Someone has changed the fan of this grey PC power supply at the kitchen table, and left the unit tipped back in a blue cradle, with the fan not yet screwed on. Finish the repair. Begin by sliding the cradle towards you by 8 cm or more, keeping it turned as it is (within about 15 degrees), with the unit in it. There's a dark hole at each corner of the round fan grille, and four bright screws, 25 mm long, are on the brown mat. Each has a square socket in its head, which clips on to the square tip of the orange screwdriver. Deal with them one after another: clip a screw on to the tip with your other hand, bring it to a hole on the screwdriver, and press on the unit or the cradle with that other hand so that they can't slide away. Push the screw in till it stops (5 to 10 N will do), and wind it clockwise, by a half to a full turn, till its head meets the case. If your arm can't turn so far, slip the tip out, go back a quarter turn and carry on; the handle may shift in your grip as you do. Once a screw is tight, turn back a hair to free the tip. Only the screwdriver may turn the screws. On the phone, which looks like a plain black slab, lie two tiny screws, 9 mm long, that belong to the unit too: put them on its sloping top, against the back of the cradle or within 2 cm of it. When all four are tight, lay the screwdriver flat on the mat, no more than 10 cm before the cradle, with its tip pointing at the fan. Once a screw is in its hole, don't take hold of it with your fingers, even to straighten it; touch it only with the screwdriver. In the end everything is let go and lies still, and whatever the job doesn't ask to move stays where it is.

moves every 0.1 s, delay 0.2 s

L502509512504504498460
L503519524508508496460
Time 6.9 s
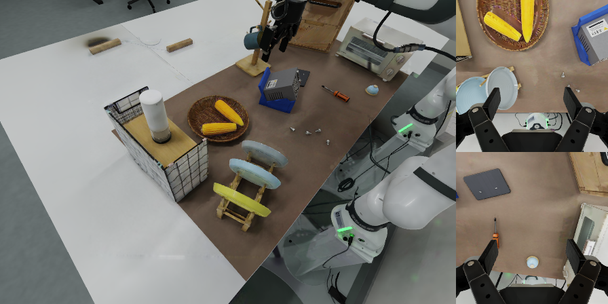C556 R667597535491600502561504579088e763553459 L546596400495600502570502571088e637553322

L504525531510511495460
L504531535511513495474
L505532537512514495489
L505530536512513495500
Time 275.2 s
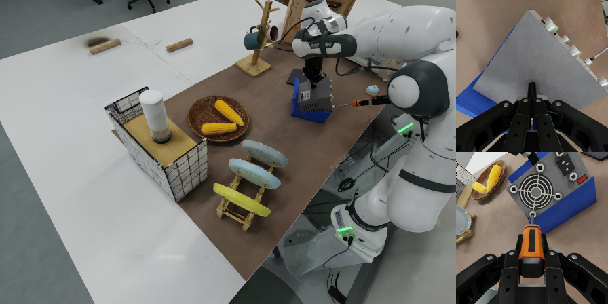C556 R661649418416550521551559563025e803575389 L618657447537592490542474413000e624563342

R498499500456527507490 L508506496
R499499500456527507490 L508506496
R499499500455527507490 L508506496
R499499500455527508490 L508506496
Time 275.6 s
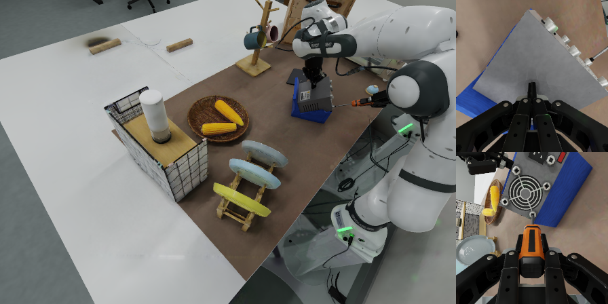C556 R661649418416550521554582519025e803574390 L618657447537592490542474413000e624563342

R499499500455527508490 L508506496
R499499499455527508490 L508506496
R499499499455527507490 L508506496
R499499499455527507490 L508506496
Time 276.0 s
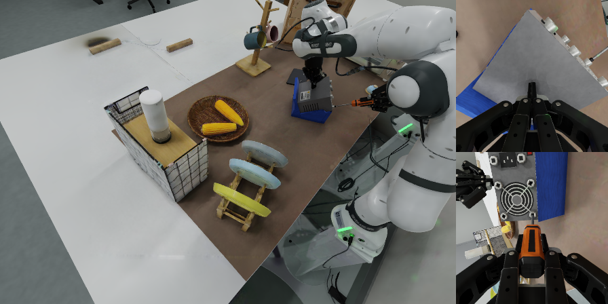C556 R660649418416550521544585470025e803574390 L618657447537592490542474413000e624563342

R499499499455527507490 L508506496
R499499499455527508490 L508506496
R499499499455528508490 L508506496
R499499499455528508490 L508506496
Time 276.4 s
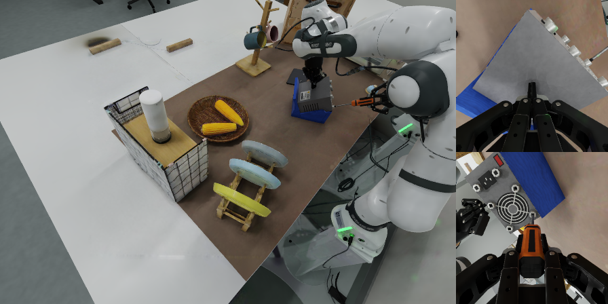C556 R660649418416551521522567429025e802574390 L618657447537592490542474413000e624563342

R499499499455527508490 L508506496
R499500499455527508490 L508506496
R499500499455527508490 L508506496
R499499499455527508490 L508506496
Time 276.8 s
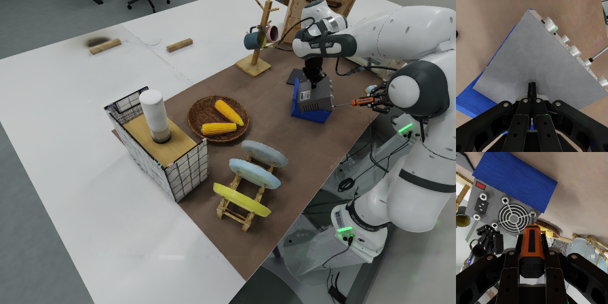C556 R660649419416551521492526404025e802573390 L618657447537592490542474413000e624563342

R499499499455527508490 L508506496
R499499499455527508490 L508506496
R499499499455527508490 L508506496
R499499499460524507490 L508506496
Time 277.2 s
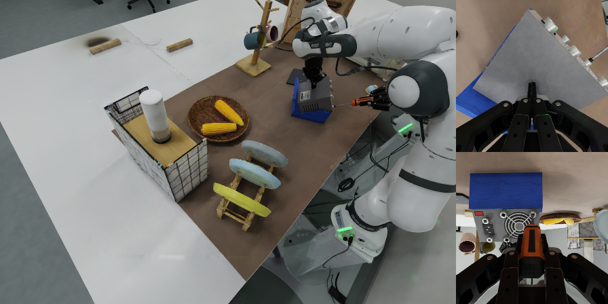C556 R660649419416551521469489405025e802573390 L618657447537592490542474413000e624563342

R499499498465521505490 L508506496
R500500499468519504490 L508506496
R500501499469518504490 L508506496
R500501499476514502490 L508506496
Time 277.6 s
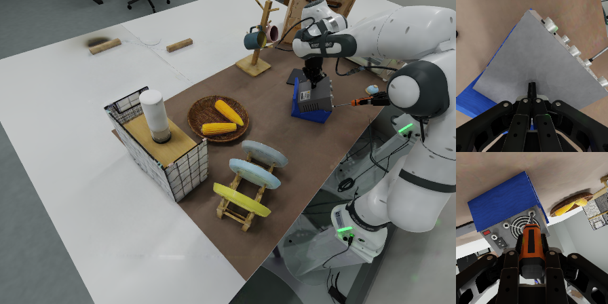C556 R660649419416550521455458422025e802573390 L618657447537592490542474413000e624563342

R500501499483509501490 L508506496
R500501498488506500490 L508506496
R500501498490505499490 L508506496
R500501498490505499490 L508506496
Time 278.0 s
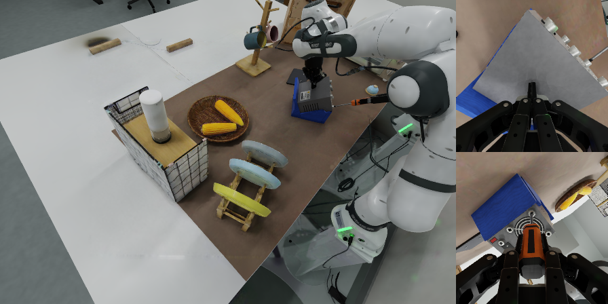C556 R660649419416550521451447431025e802573390 L618657447537592490542474413000e624563342

R500501498491505499490 L508506496
R500501498492504498490 L508506496
R500501498494502498490 L508506496
R500501499496501498490 L508506496
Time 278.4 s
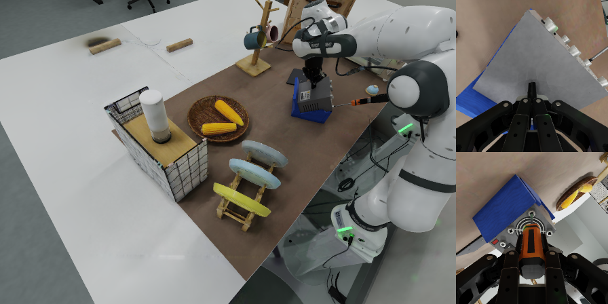C556 R660649419417551521449443436026e801572391 L618657447537592490542474413000e624563342

L508506495
L508506495498501498500
R502501500 L508506495498502498500
R502501500 L509506495498502498500
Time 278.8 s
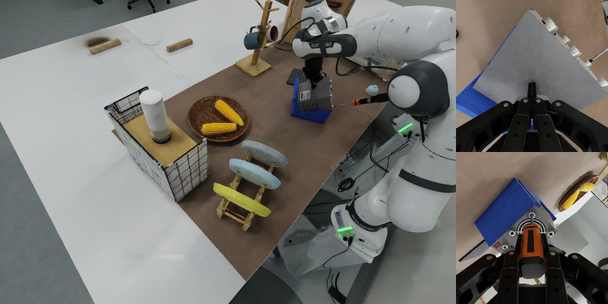C556 R660649419418553520447441439026e800570393 L617656447537592491542474413000e624563342

R502501500 L509506495498502498500
R502501500 L509506495498501498500
R501500500509495499490 L509506495498501498500
R501500499515491497490 L509506495498501498500
R501500499521487496490 L509506495498501498500
R501500499525485495490 L509506495498501498500
R500500499527483494490 L509506495498502498500
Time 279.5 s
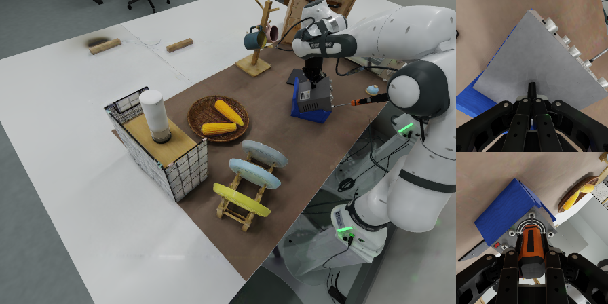C556 R660649419418553520448444436026e799570393 L617656447537592491542474413000e624563342

R501500499529482494490 L508506495498502498500
R501500499523486495490e508509493 L508506495498502498500
R501500499518489497490 L508506495498501498500
R501500499506496500490 L509506495498501498500
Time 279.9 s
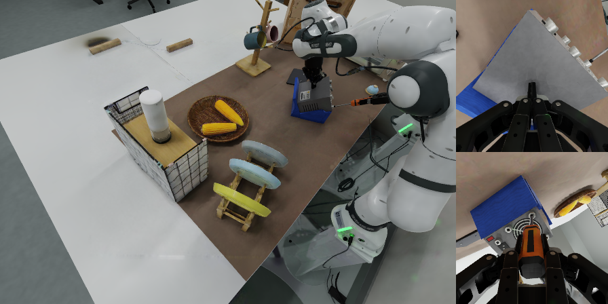C556 R659649418418554521453459421026e799570393 L617656447537592491542474413000e624563342

R502500499497502503490 L509506495498501498500
R504499499497502503490 L509506495498501498500
R507497498 L508506495498501498500
R512493497504498501490 L509506495498501498500
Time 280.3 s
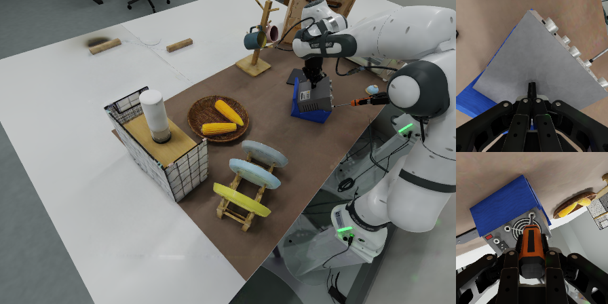C556 R659649418418554521452456424025e800570393 L617656447537592491542474413000e624563342

R517490495505496501490 L508506495498501498500
R517491495506496500490 L508506495498501498500
R516492496507496500490 L509506495498501498500
R513494496507496500490 L509506495498501499500
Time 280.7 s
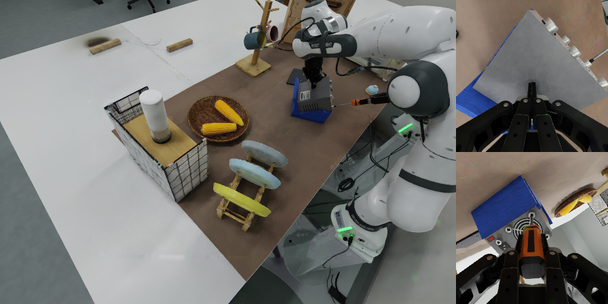C556 R660648418418554520451454426025e800570394 L617656447537592491542474413000e624563342

R510495498508496500490 L509506495498501498500
R509495499508497500490 L508506495498501498500
R509495499508497500490 L508506495498501499500
R509495500507497501490 L508506495498501499500
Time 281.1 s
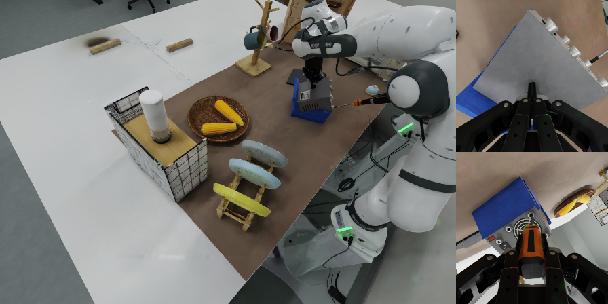C556 R661647417418554520451454426025e802569395 L617656447537592491542474413000e624563342

R506495502506497501490 L508506495498501498500
R503495504505498501490 L508506495498501499500
R500495505504499501490 L509506495498501499500
R499497503 L509506495498501498500
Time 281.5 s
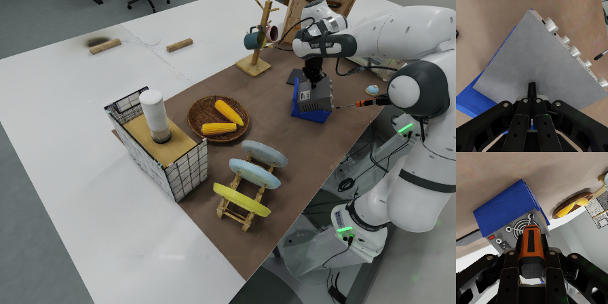C556 R664647416418554520453457423025e804570395 L617656447537592491542474413000e624563342

R498498502 L508506495498501498500
L509506495498501498500
L508506495498501498500
L509506495498501499500
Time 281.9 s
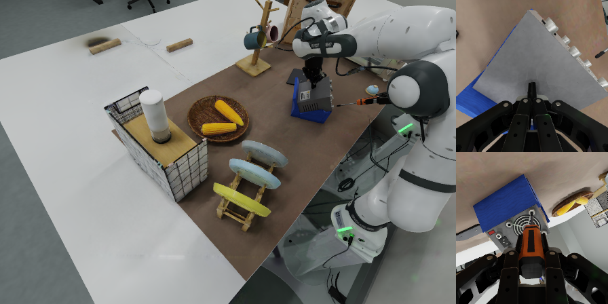C556 R664646417417552521454459421025e805570395 L617656447537592491542474413000e624563342

L509506495498501498500
L508506495498501498500
L508506495498501499500
L509506495498501498500
L509506495498501498500
L508506495498501499500
R499501499 L509506495498501498500
R499501498 L508506495498501498500
R499501498 L509506495498501499500
R499501497 L509506495498501499500
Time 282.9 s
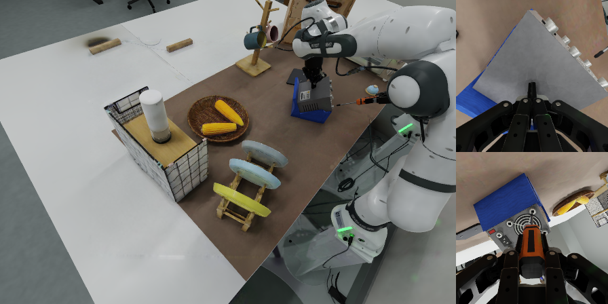C556 R664646418417552521454459421025e806570396 L617656447537592491542474413000e624562342

R498482500504494503490 L501492499499502499500
R496462502508488506490 L494477502500502500500
R492450511512483509490 L494460506503504502528
R492448519515480511490 L494444510505506504528
R491460528515481511490 L499437510506508505526
R491470534515483511490 L504436509506509506514
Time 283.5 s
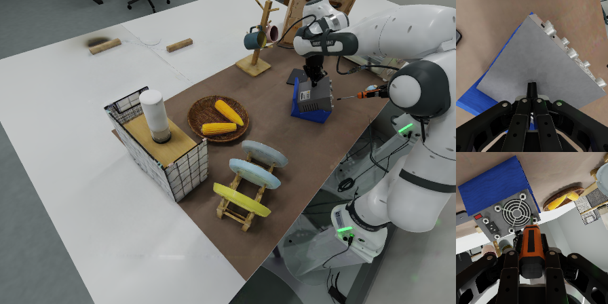C556 R659634420412546514467464413025e808571396 L617651449536593493540477411014e626562341

R492477534513485510490 L507444507506509506500
R489479538513487510490 L508448507506510506500
R486480541513487510490 L509450506506510506500
R484481542513487510490 L509450506505510506500
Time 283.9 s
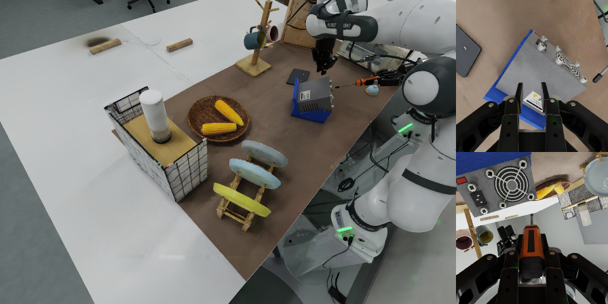C556 R654627429407537504485472405025e811575393 L621636452530596498534487407028e631559339

R483482544513487509490 L509449506505510506500
R483482543513487509490 L509448506506511506500
R484484539512488508490 L506451506505510506500
R489488528509491507490 L502461503503508505500
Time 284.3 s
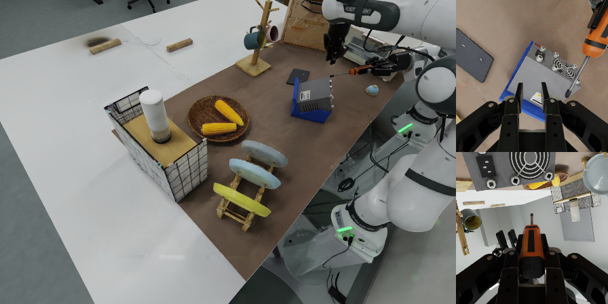C556 R648623442405530495500483401025e804577387 L626624455524597502525496403028e636557337

R490492522507492505490e475484509 L496474500501505504500
R491494516506492504490e479481514 L492484499500503502500
R490494514505492504490 L489490498
R489493513504493504490 L489491498
